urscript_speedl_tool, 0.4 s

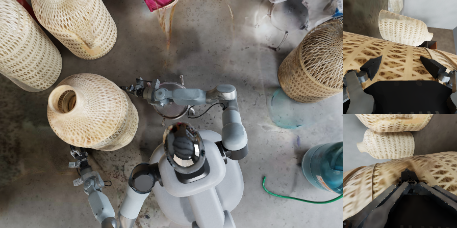R -422 1572 427, -91 30 27, 25 95 -19, 0. L -679 1571 100, -46 18 87, -16 -98 11, 92. Camera 1963, -7 98 16, 100 7 0

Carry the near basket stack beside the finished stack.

speedl(in_tool([0.013, -0.141, -0.056, 0.01, 0.02, 0.00]), a=5) # right
rq_move(255) # right
speedl(in_tool([-0.041, 0.146, 0.000, 0.00, -0.03, 0.00]), a=5) # left
rq_move(0) # left
